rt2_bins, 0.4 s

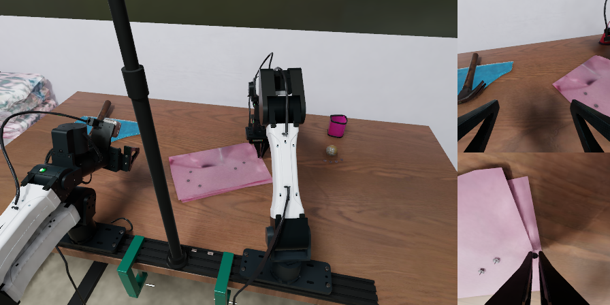R 424 -146 27, -6 -1 -100, 25 -97 -1, 9. L 219 236 152, 93 -9 -35, -12 -99 -8, 91. Camera -356 -195 655, 76 16 -63, 20 -98 0

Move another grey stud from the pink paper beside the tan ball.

0 148 32 131 129 127 34 236 128 128 128 128 128 128 0
